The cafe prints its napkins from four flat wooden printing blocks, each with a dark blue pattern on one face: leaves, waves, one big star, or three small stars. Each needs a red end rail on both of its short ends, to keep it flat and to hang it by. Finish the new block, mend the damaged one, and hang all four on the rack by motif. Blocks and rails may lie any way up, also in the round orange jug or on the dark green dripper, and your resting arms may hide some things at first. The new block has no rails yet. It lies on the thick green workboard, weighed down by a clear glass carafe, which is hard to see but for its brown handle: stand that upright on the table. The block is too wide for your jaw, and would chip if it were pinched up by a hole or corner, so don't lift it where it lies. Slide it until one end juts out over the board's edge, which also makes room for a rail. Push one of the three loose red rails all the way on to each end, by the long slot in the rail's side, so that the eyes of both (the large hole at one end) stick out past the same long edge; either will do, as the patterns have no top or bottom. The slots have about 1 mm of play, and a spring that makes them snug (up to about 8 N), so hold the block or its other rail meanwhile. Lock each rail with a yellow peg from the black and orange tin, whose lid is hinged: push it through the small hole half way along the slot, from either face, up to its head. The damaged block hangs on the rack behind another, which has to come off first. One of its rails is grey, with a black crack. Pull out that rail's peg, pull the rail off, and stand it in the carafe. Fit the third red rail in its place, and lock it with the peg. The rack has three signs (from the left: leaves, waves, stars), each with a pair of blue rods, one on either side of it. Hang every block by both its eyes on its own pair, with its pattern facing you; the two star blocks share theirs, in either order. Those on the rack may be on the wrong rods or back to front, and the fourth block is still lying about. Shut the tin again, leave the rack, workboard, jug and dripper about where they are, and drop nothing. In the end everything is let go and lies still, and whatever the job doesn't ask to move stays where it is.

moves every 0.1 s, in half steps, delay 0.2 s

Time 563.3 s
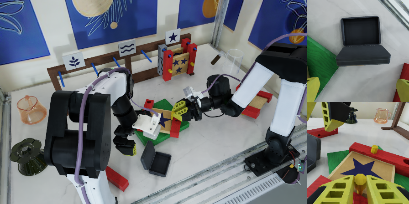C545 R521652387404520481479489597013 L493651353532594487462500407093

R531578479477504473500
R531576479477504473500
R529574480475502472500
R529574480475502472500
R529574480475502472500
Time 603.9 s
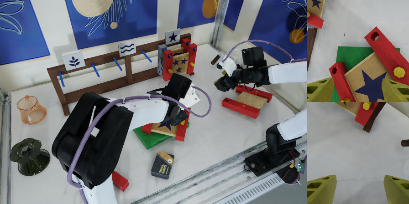C545 R573648437457560567561465571056 L523646390515570570558551436057

R502500501 L493448602550450465500
L493442602553450464500
L494432602554450462500
R499504497 L497420606557450459500
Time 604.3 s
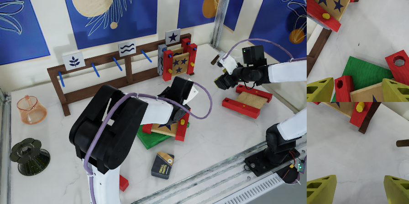C545 R573647439458559569563464569056 L523648401508558581573551455057

L498414604560450458500
L495416601557450459500
L493422595557450459500
L491426590554450461500
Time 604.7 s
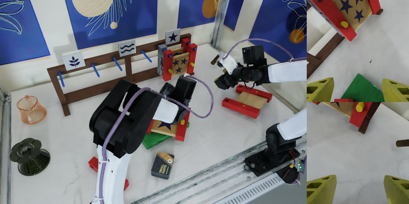C545 R573647439459560569563465569056 L524647413499544590586547479057

L491430586554450461500
L491432581553450460500
L489436574553450460500
L487442549542460468500
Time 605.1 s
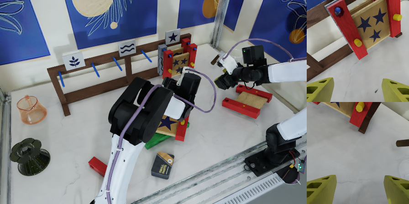C545 R573647439459560569563465569056 L525644427486528595593537503057

L487448540539464471500
L487452536536466472500
L489456539536468472500
L488466527530472476500
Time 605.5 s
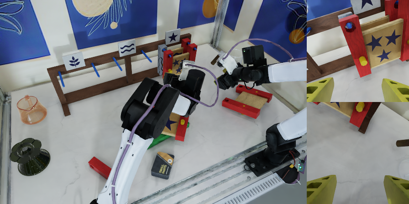C545 R573647439459560569563465569056 L525640436474516595595524522057

L486472522527474479500
L488472519524476480500
L488472519524476480500
L488474519524476480500
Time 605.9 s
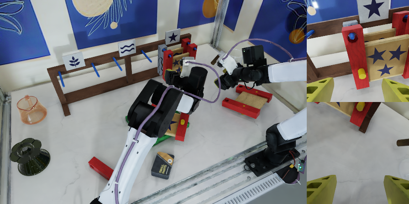C545 R573647439459560568563465569056 L526639441467510594594515531057

L488478517523476482500
L488482517523478482500
L487484510518480484500
L486484503516484488500
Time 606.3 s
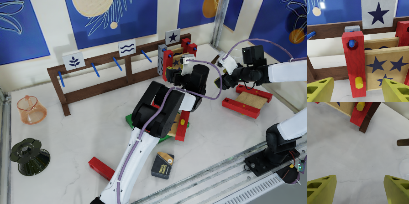C545 R573647439459560568563465569056 L526637444461506592592509538057

L486482498514486489500
L487482499513488490500
L489484500513488490500
L489484500513490490500
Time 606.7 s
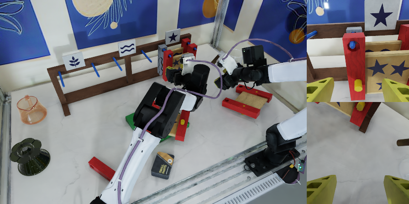C545 R573647439459560568563465569056 L526637445459504591591506541057

L492486499510492491500
L494492499507494494500
L497496501
hold
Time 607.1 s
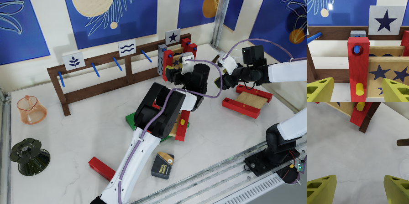C545 R573647439459560568563465569056 L525636445455502589589501545057

hold
hold
hold
L496512514
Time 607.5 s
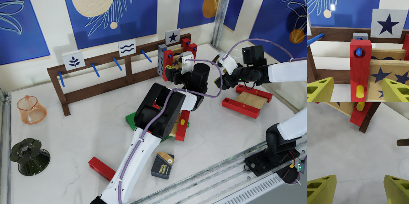C545 R573647439459560568563465569056 L524635445454501589589499546057

L491520526497502503500
L490522528
L487522529
L483516530496502505500
L482514531496504505500
